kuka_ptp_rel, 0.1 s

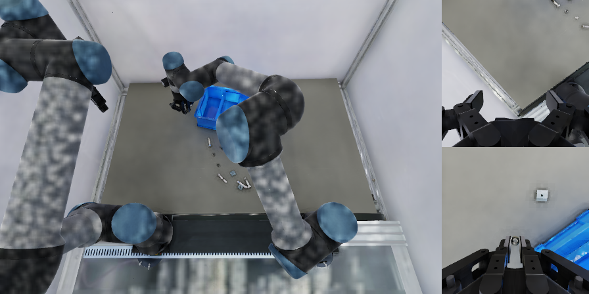R joints -147 -49 75 -116 -90 -2, 539 209 76, 0 0 -100, 58 -82 0, 13. L joints -185 -115 101 -76 -91 35, 314 409 415, 1 -2 -100, -64 -77 1, 85. Camera -150 12 967, 48 3 -88, 0 -100 -4

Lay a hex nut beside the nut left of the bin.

R: PTP_REL {A1 -0.29, A2 1.59, A3 -1.36, A4 -0.22, A5 0.00, A6 -0.29}
R: GRIP(0.0)
